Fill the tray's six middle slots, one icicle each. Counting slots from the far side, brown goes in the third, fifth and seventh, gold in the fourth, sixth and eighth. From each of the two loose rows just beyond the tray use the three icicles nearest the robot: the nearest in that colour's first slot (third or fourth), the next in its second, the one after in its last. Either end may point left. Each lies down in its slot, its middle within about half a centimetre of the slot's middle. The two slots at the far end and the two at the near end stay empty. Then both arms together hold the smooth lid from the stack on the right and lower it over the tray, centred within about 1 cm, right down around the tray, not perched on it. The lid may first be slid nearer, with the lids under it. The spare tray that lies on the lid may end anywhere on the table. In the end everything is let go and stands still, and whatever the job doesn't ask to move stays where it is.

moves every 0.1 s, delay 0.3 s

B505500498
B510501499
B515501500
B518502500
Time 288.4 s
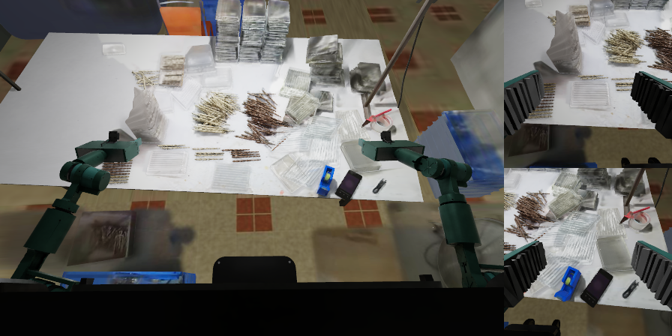C563 R609688382496569572600501504080e617636258 L383684380500567575600502498080e381636254 E500563

B519502500
B519503500
B519503500
B519503500
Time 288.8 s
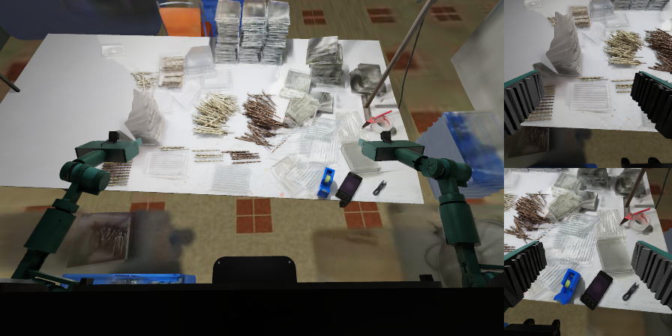C563 R607693371497569572600501503080e613641246 L381689373501567575600502497080e377640246 E500563

B519503500
B519503500
B519503500
B519503500
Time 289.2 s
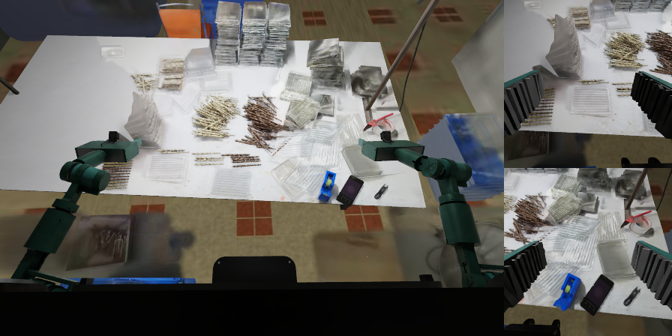C563 R605689380496569572600501504080e613636255 L378685378500567575600502499080e377636251 E500563

B519503500
B518503500
B518503500
B518503500
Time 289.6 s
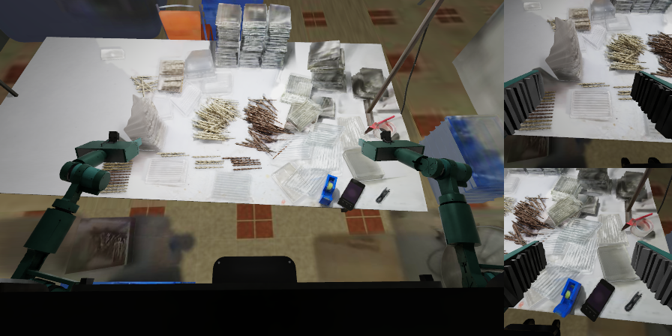C563 R609690377496569572600501504080e617637253 L383686376500567575600502498080e381637249 E500563

B519503500
B519503500
B519503500
B519503500
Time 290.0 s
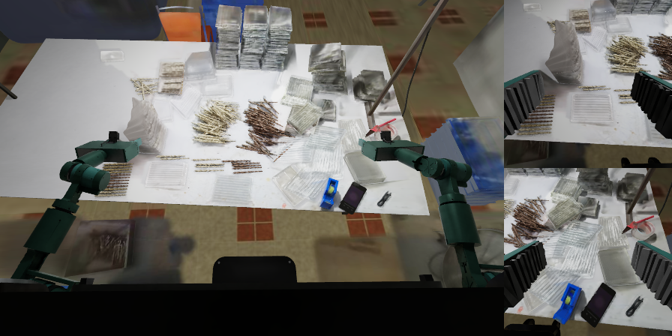C563 R612691375497569572600501503080e619639250 L385687375500567575600502498080e383638248 E500563

B519503500
B519503500
B519502500
B519502500
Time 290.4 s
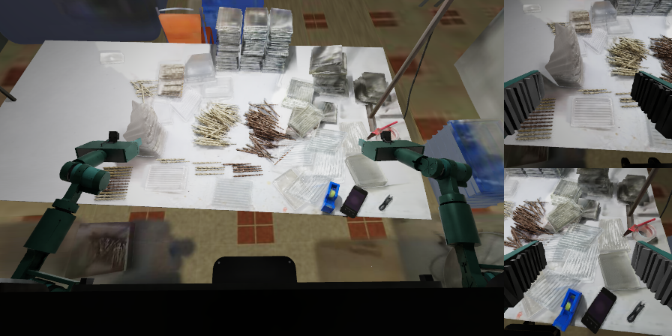C563 R606693373496569572600501504080e614640248 L380689371500567575600502499080e378640244 E500563

B519502500
B519503500
B519503500
B519503500
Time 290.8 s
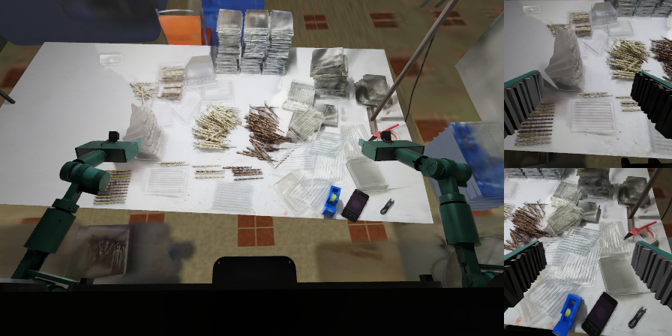C563 R609692372497569572600501503080e616640247 L383688372500567575600502498080e380639245 E500563

B519503500
B519503500
B518503500
B518503500
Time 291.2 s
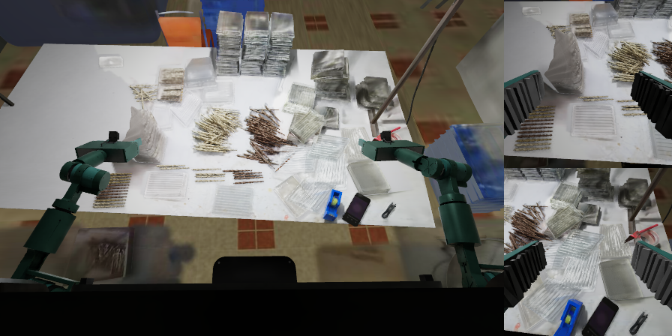C563 R612692381497569572600501503080e619640256 L386688381500567575600502498080e383639254 E500563

B518503500
B519503500
B519503500
B519503500
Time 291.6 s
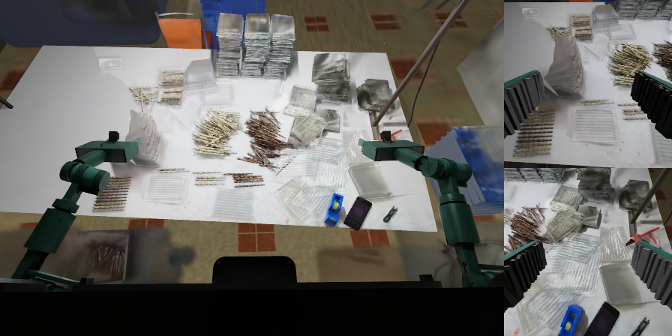C563 R609693375496569572600501504080e617641251 L383689375500567575600502498080e381640248 E500563

B519503500
B519503500
B519503500
B519503500
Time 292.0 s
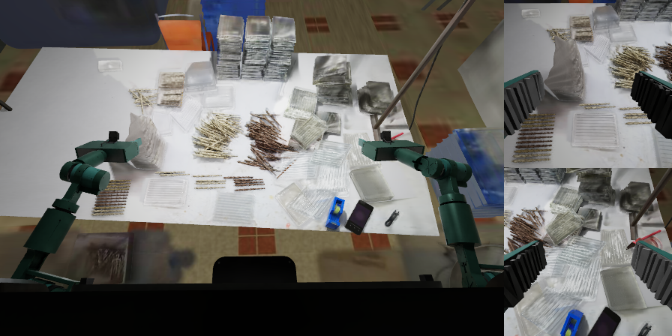C563 R611690375497569572600501503080e618638250 L385686375500567575600502498080e382637248 E500563

B519503500
B519503500
B519503500
B519503500
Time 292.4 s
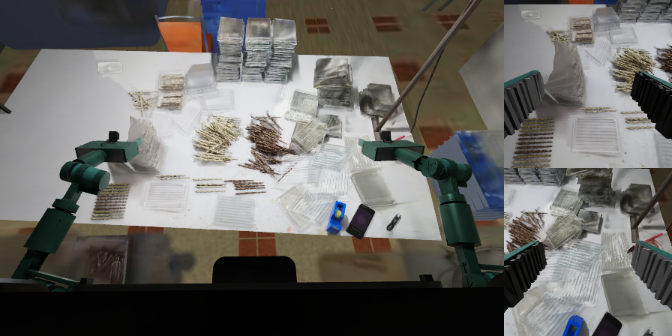C563 R609692380496569572600501504080e617640255 L383688378500567575600502498080e381639252 E500563

B519503500
B519502500
B519502500
B518503500
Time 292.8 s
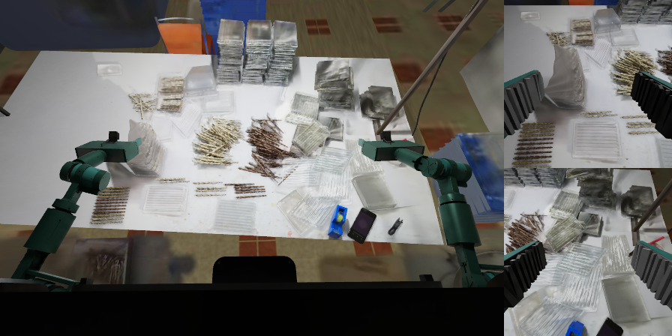C563 R609689377497569572600501503080e616637252 L383685377500567575600502498080e380636250 E500563

B518503500
B518503500
B519503500
B519503500
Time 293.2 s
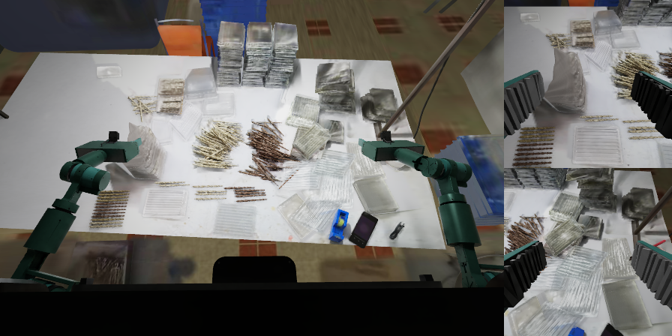C562 R610689380497569572600501504080e617637255 L384685379500567575600502498080e381636253 E500563

B519503500
B519503500
B519503500
B519503500
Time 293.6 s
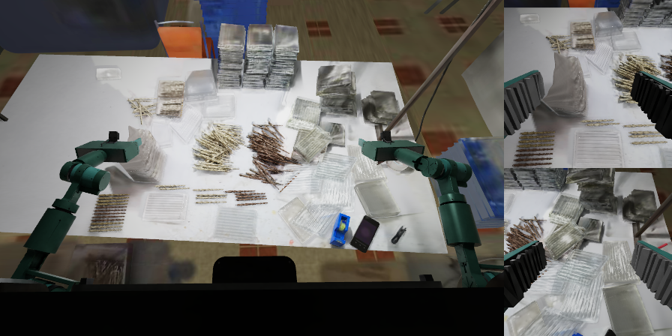C563 R613691379496569572600501504080e621639254 L387687377500567575600502498080e385638250 E500563

B519503500
B519503500
B519503500
B519502500
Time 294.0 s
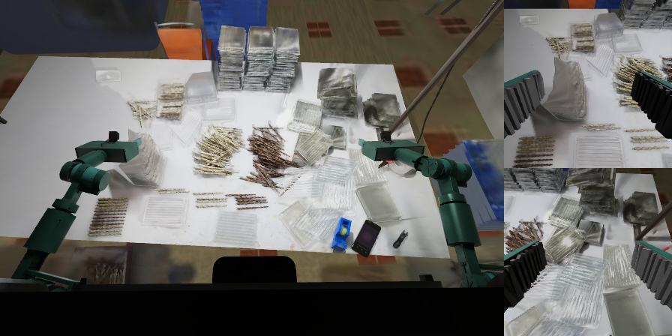C563 R612685376496569572600501504080e620633251 L386681374500567575600502498080e384632247 E500563

B519502500
B519503500
B519503500
B519503500
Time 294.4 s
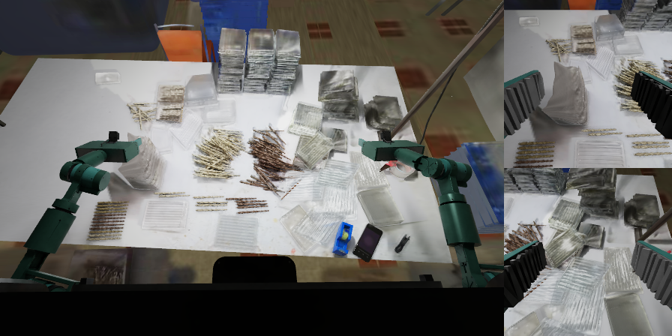C564 R609692376497569572600501503080e615640251 L383688378501567575600502497080e379639251 E500563

B519503500
B518503500
B518503500
B518503500
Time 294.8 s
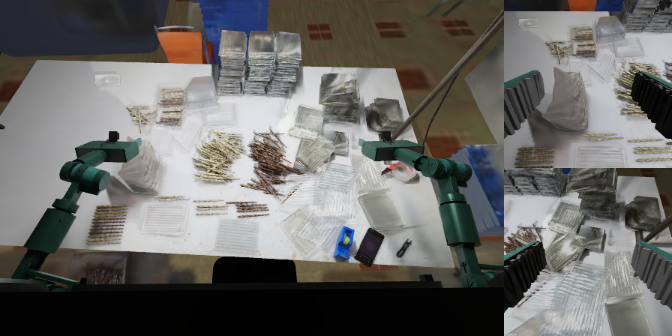C563 R610692375497569572600501503080e616640250 L383688376501567575600502497080e380639249 E500563

B519503500
B519503500
B519503500
B519503500
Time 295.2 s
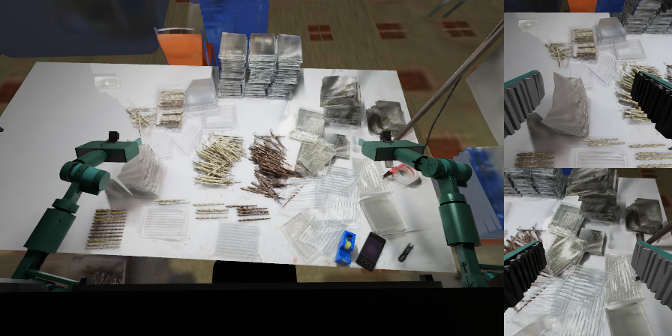C563 R608689375497569572600501504080e615637251 L381685375500567575600502498080e379636248 E500563

B519503500
B514502500
B509501500
hold
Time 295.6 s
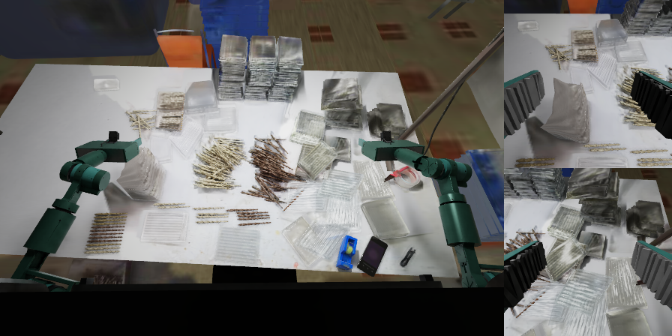C563 R606689377497569572600501503080e613637252 L379685377500567575600502498080e377636250 E500563

hold
hold
hold
R474500488497491497500 L518500487497511503500
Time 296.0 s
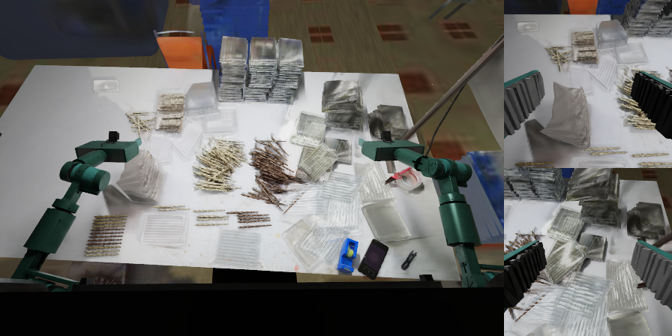C563 R616693376496569572600501504080e624640251 L389689374500567575600502498080e385639247 E500563

R448500476495481495500 L536500473494522506500
R440500473495479494500 L539501468492525507500
R441501472494479494500 L539501468492525508500
R441499473494479494500 L539500468493524507500
R441499473494479494500 L539500468493524507500
R441499474494479494500 L539500469493525507500
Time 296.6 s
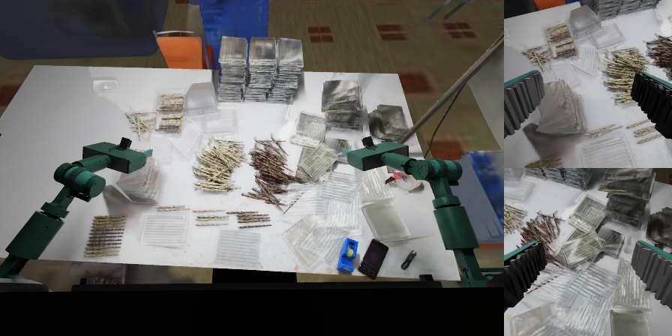C563 R585690363482576562594495534080e617637250 L400685361518575564592510463080e369634245 E500563

R441499474494479494500 L539500469493525507500
R441498474495479494500 L539500469492525507500
R441498473495479495500 L539500469492525507500
R441499473494479495500 L539500470493524507500
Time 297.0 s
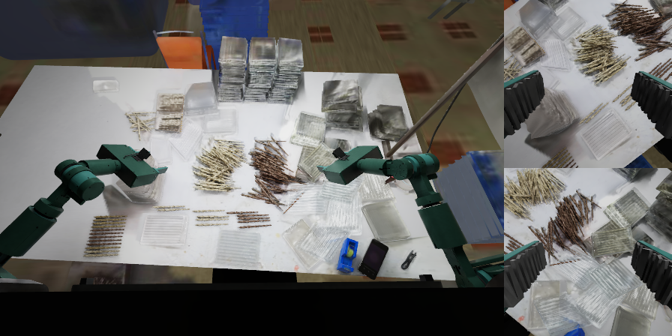C563 R560690350472584547577491563080e613637254 L417685347531583546570512430080e362631251 E500563

R441498474494479494500 L540501470493524507500
R440498474495479494500 L540503470493525507500
R440499474495479494500 L540505470493525507500
R440500473494479494500 L535516474493525507500
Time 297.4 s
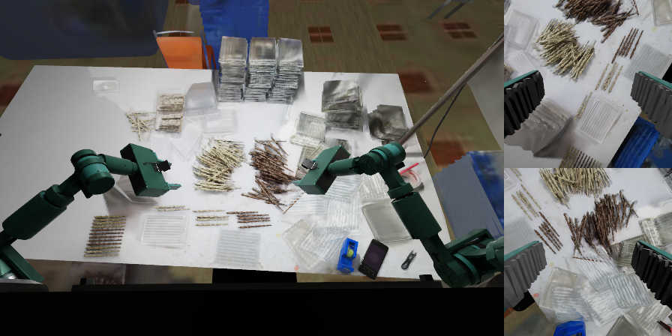C563 R534690338467590529552491585080e602635263 L434686334534591523538509408080e365630264 E500563

R440500474494479495500 L531525477493525507500
R443507475495479495500 L517523488496513504500
R445513476495479494500 L504519498
R468516487497488497500 L500515500
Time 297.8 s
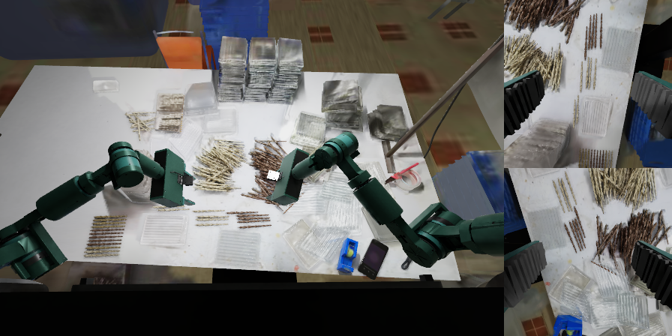C563 R509691326469594511522496598080e585630273 L450693322528596500499500400080e374629274 E500563

R491517498e500495511 L500511500
R501515501e507499510 L500505500
R501510501
R500504501
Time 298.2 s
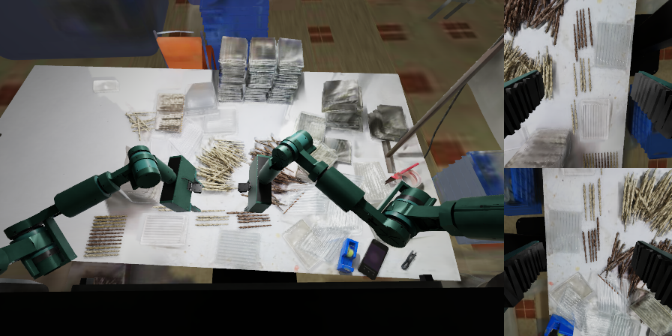C563 R494697320472596502503499600080e572623279 L451700321527596498497499400080e378629276 E500563

hold
hold
hold
R500507500e500507499 L500507500e499507500
